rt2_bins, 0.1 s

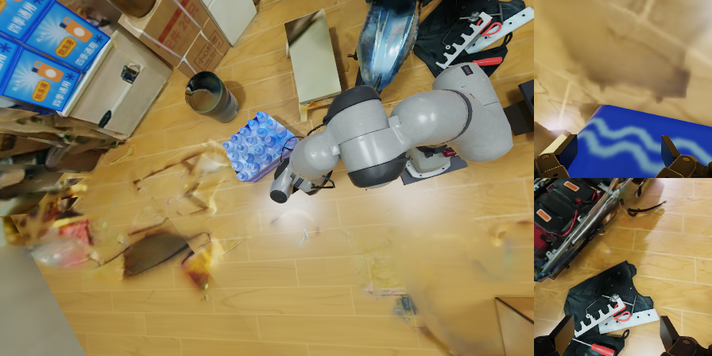R 348 -295 588, 50 2 -87, -2 -100 -3, 88. L 111 757 98, 46 -16 -87, -27 91 -31, 88. Camera -68 629 1209, 11 24 -96, -29 -92 -27

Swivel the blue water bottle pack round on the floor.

0 128 128 128 128 128 128 0 135 131 126 128 128 128 1
